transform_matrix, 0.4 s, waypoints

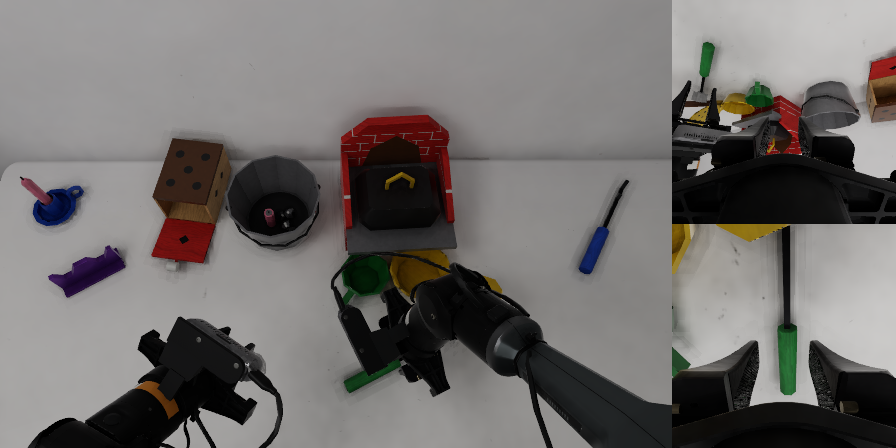R 288 -90 55, -4 15 -99, -90 -43 -3, 40. L 274 122 175, 59 -38 -71, 54 84 0, 29. Camera 143 -3 776, 44 0 -90, 0 -100 0
right matrix: 0.424 -0.905 -0.041 0.288 -0.892 -0.425 0.152 -0.090 -0.155 -0.028 -0.988 0.055; gripper: 0.040
left matrix: -0.595 0.541 0.594 0.274 0.384 0.841 -0.381 0.122 -0.706 0.002 -0.708 0.175; gripper: 0.029

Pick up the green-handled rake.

right matrix: 0.434 -0.897 -0.079 0.285 -0.884 -0.441 0.154 -0.085 -0.173 0.004 -0.985 0.053
left matrix: -0.594 0.541 0.595 0.274 0.384 0.841 -0.381 0.122 -0.706 0.002 -0.708 0.176; gripper: 0.030
